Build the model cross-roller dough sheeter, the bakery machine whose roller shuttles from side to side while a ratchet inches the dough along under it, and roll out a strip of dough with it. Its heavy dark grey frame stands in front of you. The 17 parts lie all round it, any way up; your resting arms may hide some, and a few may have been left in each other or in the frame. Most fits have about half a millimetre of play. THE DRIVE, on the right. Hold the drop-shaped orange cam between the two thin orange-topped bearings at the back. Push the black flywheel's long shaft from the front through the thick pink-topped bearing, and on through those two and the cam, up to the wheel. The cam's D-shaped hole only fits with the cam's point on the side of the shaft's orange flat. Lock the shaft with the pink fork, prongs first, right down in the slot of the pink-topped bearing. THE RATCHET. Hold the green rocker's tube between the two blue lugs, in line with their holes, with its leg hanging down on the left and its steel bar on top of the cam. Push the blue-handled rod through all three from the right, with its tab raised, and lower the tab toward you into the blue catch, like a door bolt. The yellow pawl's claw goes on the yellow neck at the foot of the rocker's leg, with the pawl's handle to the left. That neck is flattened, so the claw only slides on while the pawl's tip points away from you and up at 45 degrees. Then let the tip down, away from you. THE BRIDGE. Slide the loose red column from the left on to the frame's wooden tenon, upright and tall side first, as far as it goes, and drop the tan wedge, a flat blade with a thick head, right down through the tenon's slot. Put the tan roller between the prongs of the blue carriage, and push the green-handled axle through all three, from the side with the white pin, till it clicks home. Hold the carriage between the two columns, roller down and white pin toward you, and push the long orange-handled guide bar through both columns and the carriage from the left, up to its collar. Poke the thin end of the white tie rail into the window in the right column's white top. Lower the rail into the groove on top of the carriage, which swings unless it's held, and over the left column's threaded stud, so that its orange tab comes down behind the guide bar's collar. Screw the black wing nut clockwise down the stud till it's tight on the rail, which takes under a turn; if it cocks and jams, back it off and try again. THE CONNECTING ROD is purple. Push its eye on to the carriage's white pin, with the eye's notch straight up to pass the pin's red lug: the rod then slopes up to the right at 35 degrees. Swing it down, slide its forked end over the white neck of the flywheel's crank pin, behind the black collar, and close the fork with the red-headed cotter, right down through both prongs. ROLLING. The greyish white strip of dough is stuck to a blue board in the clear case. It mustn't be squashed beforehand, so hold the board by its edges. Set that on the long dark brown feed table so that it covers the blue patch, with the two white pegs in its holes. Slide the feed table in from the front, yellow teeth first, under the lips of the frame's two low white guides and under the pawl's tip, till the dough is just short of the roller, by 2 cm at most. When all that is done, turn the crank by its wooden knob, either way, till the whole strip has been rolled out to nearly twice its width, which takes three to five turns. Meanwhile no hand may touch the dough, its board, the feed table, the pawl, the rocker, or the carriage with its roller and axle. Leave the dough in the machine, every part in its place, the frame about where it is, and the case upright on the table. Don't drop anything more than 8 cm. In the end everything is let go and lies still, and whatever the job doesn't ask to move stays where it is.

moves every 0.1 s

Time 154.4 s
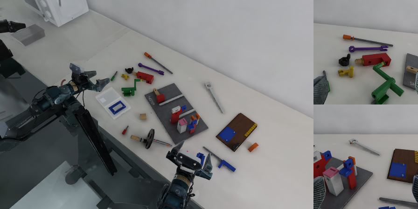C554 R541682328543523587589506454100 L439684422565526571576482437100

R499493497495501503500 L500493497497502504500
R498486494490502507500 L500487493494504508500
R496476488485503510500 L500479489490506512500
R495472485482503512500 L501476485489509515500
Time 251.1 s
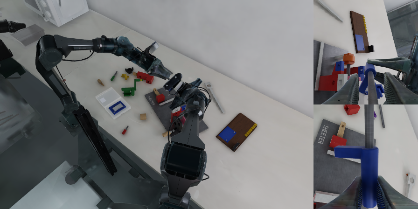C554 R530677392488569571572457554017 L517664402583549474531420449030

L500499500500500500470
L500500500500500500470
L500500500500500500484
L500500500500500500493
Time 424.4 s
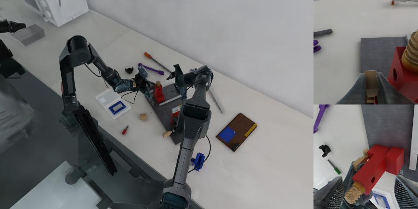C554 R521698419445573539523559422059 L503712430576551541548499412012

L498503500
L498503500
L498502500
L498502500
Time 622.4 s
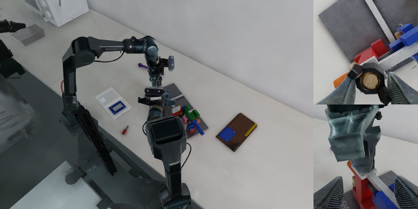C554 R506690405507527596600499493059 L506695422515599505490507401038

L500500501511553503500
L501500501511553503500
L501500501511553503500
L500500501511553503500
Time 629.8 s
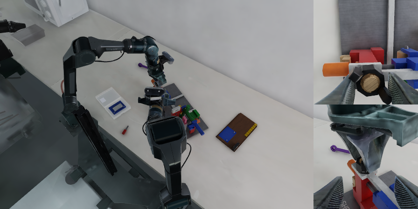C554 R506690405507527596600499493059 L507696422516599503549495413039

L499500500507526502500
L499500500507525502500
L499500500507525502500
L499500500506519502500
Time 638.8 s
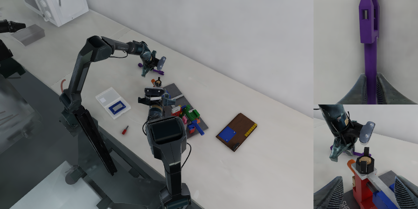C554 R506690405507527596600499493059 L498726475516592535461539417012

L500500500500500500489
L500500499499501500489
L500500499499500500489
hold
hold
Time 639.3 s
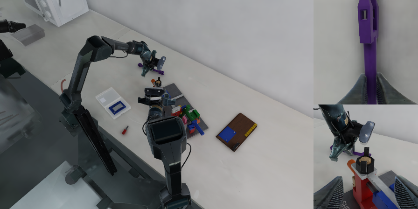C554 R506690405507527596600499493059 L498725475517592535460539417011

hold
hold
hold
hold
hold
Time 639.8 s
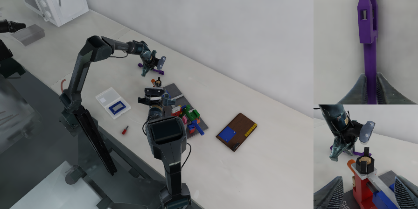C554 R506690405507527596600499493059 L498725475517592535461538416011

hold
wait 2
R513495493497501503500 L499490500
R525490487494502505500 L498480500
R523492487494501505500 L498481500
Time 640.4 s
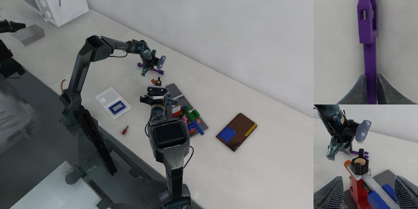C554 R510687403507529595600502492059 L497723475516593534460537416011

R526493483493503505500 L497476496499500498490
R529494479492504506500 L496474490498500496490
R535492475491505507500 L494471486496500494490
R536493472491506507500 L491471478494500492490
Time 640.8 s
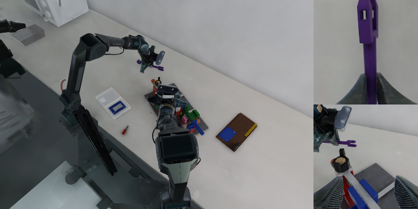C554 R519684397509537593599508487059 L496715472520593532462537415011

R535494470490507507500 L489472471493501490490
R534494468490507507500 L488472467492501489490
R523497477493505505500 L493480477495501492490
R522497476493506505500 L494481477496501490490
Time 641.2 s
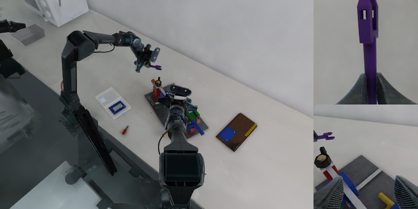C554 R529680389513545588597514479059 L493706463530592524465534413011

R525496473493507505500 L493480473496500489490
R530493468492509507500 L492476467495501487490
R522497476494506505500 L496481478497500490490
R520496475494506505500 L497483476498501489490
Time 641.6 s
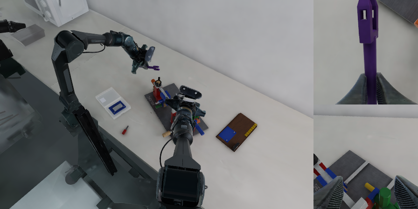C554 R536678382517551584594518471059 L491700453540590518467532411011

R522492472493507505500 L496484471498501488490
R526488466492509506500 L494482464498502487490
R518491476494507505500 L497487475499501490490
R520490477494507503500 L500490474499502491490
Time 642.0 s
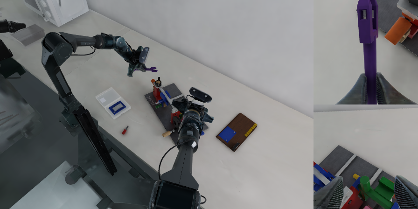C554 R543675373520558579590521462059 L489695443551585514470533411011

R523487474494507502500 L503492468499503491490
R528483469493509502500 L504491458499505490490
R519488478495506501500 L503494470500504493490
R521490479494505499500 L506496470500505494490
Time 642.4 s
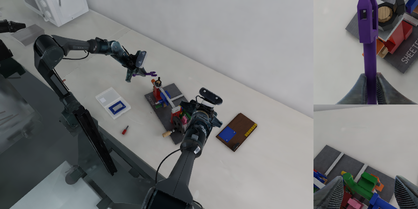C554 R550670365524563574586521454059 L490693432558581510468534412011

R526489476492506497500 L508499467500506495490
R532486471491508496500 L510500458499508494490
R523490478493506497500 L507500470500506496490
R523492478492506496500 L508501470500507497490
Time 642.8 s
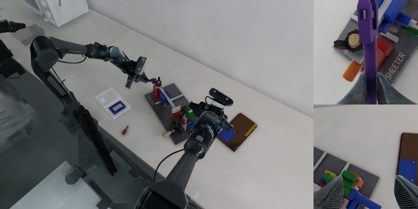C554 R558667358531568566583515446059 L492693421563578504462535414011

R527493476491507495500 L510502467500508498490
R534491471490509494500 L512503459499511498490
R525493478493507496500 L508502471500508498490
R521495481493506497500 L508503470500508499490
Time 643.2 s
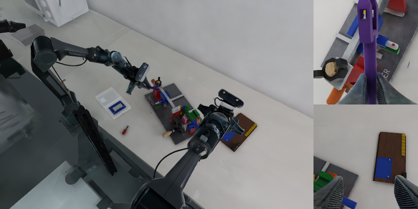C554 R567664351539571558579506439059 L496693410564577496454534418011

R519496482493506497500 L509505467500509499490
R523496479492507496500 L511507459499511500490
R517499485494505498500 L507507471499508501490
R510501491496503499500 L507509470499508501490
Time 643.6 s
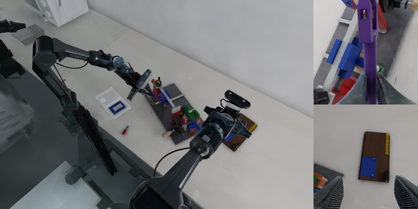C554 R572662347545573552576499436059 L499694400564576488445534424011

R505503496 L508509466499509501490
R504503497 L511509460499512501490
R504503498 L508507471500508501490
R504503498 L509505475500507501490
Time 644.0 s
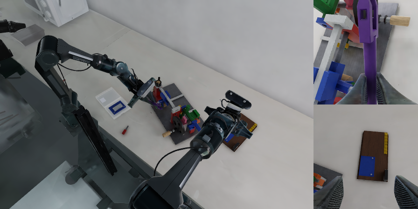C554 R572662346545573551576499435059 L501696389561577480436532430011

R503503498 L510505477500507501490
R502502499 L511505478500507501490
L509506480500506501490
L507505484500505501490
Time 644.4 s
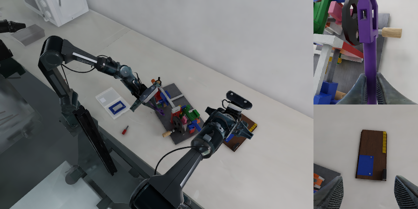C554 R573662346545574550576498435059 L504697382559577476431532435011

L507504491500503501490
L508502497
L508502499
L508502500
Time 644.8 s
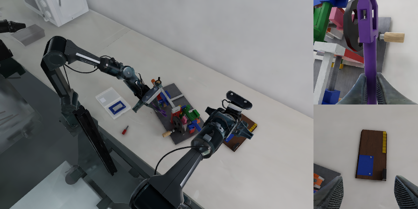C554 R573662346545574550576498435059 L507697382559577475431532436011

L508503502
L508503502
L504503501
L501503501
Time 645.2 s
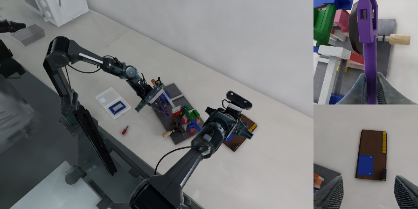C554 R573662346545574550576498435059 L510697382559577475430533436011

L499504500
L499504500
L499503500
L499503500
L499502500
hold
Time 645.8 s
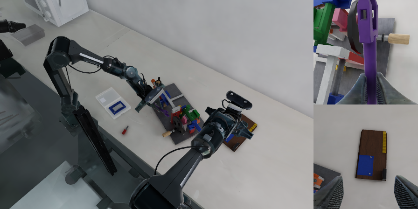C554 R573662346545574550576498435059 L510698382558577475430532436011

hold
hold
hold
R488500507501499506500
R476500513501497512500
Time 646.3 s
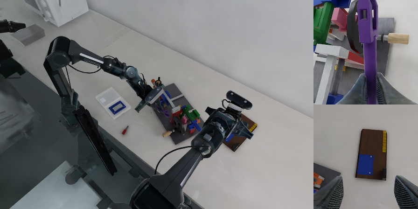C554 R572662346544575550576499435059 L509698382558578475430532436011

R464499518502495518500
R456498521503494521500
R463499517502495518500
R463498517502495518500
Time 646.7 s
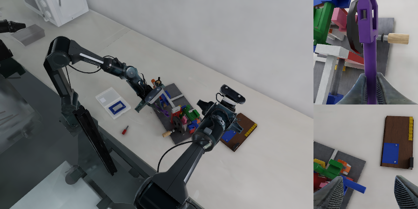C554 R561662352526581553578515439059 L509698382558578475430532436011

R460497519503495519500
R463496518503495517500
R462495519503495517500
R460494521503494517500
